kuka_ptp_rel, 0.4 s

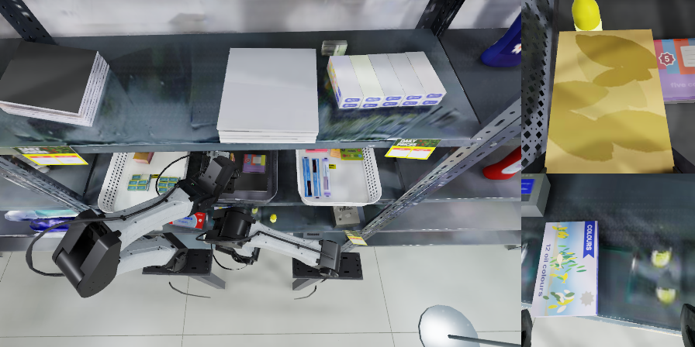R joints 77 165 54 49 41 53, 183 75 146, 72 20 -66, 24 -97 -3, 95. L joints -39 67 30 -15 -24 -26, 269 102 468, 69 -4 -72, -7 -100 -2, 52. Camera -125 -44 1241, 46 3 -89, 3 -100 -2

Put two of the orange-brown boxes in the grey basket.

R: PTP_REL {A1 -2.05, A2 5.65, A3 12.38, A4 -6.93, A5 -1.25, A6 -1.07}
R: GRIP(96.0)
L: PTP_REL {A1 1.60, A2 5.53, A3 -0.68, A4 4.31, A5 2.08, A6 0.69}
L: GRIP(10.7)
